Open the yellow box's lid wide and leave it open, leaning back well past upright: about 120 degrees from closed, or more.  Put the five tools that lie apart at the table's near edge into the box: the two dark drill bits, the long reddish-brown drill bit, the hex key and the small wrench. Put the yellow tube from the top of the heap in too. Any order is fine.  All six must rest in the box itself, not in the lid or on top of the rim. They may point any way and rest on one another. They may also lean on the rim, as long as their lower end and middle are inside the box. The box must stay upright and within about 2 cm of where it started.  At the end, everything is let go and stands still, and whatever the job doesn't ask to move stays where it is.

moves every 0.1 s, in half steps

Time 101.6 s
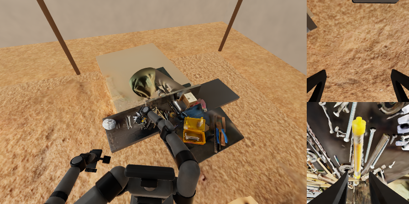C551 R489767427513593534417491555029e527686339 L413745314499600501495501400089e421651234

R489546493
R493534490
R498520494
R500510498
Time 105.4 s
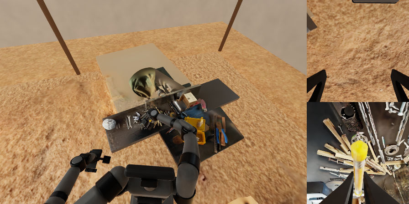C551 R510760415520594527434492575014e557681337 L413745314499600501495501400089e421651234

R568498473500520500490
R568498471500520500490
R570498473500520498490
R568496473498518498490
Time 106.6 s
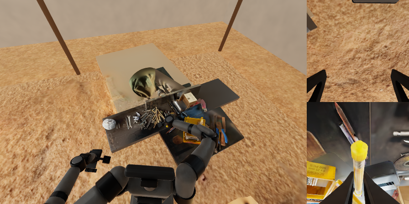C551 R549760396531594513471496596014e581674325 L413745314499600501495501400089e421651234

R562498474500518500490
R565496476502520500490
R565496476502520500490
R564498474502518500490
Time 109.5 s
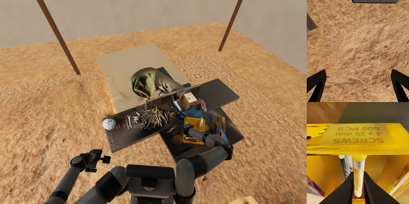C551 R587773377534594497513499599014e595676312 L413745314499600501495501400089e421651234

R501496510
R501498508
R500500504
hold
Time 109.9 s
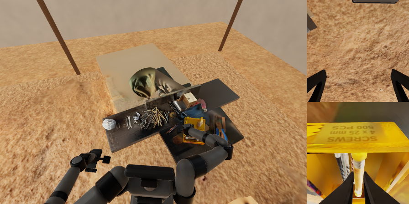C551 R587772378535594498513497599014e595676312 L413745314499600501495501400089e421651234

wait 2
R498500500500500500514
R500498500500500500513
R500500500500500500511
hold
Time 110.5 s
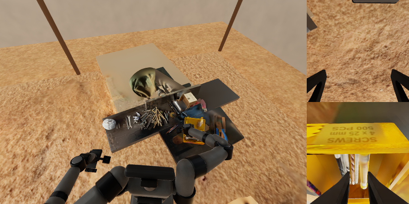C551 R587772378534594498513497599025e595676312 L413745314499600501495501400089e421651234

hold
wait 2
R500482500
R500464500
R498446498501500508510
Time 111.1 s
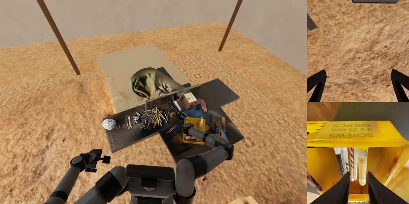C551 R587769379534594499512496599027e595674310 L413745314499600501495501400089e421651234

R502432498499500512510
R506428494499502520526
R504428496500502528522
R504430494500504530533
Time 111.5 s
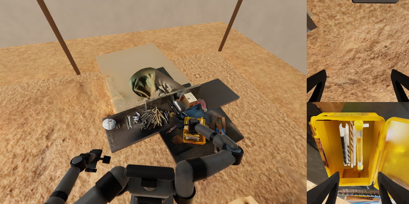C551 R586755379518598500513497599060e599666303 L413745314499600501495501400089e421651234

R505432492498504530523
R501444490498502526525
R504452494499502522515
R501476492499500512508
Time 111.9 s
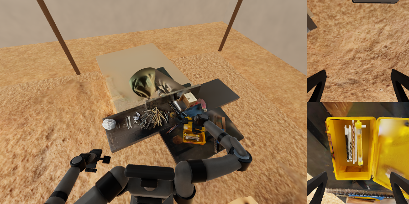C551 R587744379501600501514499599090e601661296 L413745314499600501495501400089e421651234

R501494492
R497502492
R498504494
R498502494
R498502494
R498502496
R498502496
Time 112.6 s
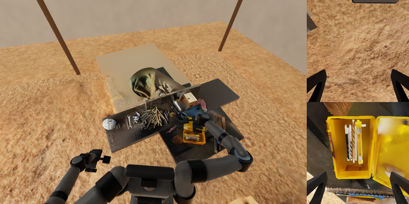C551 R587743379501600501514499599090e601660296 L413745314499600501495501400089e421651234

hold
hold
hold
hold
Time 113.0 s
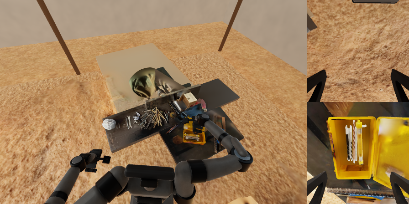C551 R587743379501600501514499599090e601660296 L413745314499600501495501400089e421651234

hold
hold
hold
hold
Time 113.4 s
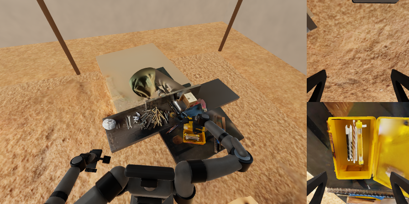C551 R587743379501600501514499599090e601660296 L413745314499600501495501400089e421651234

hold
hold
hold
hold
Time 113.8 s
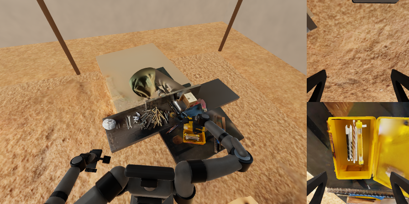C551 R587743379501600501514499599090e601660296 L413745314499600501495501400089e421651234

done
